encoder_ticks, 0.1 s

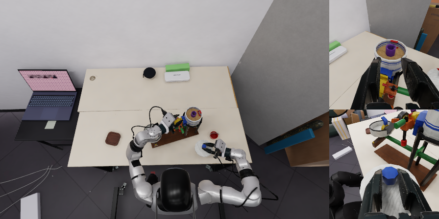R joints -52 -120 68 -17 93 -14 62, 227 -173 213, 37 86 -35, 91 -41 -7, 22. L joints -87 36 -14 1 -87 72 13, 350 -36 328, 56 -79 -26, -81 -58 1, 30. Camera 20 39 1116, 44 0 -90, -2 -100 -1
1455,682,2817,1857,3104,1885,2750,22,1055,2457,1888,2058,1063,2862,2197,30

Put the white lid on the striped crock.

1418,701,2711,1923,3127,2035,2819,10,1055,2457,1887,2058,1063,2862,2196,30
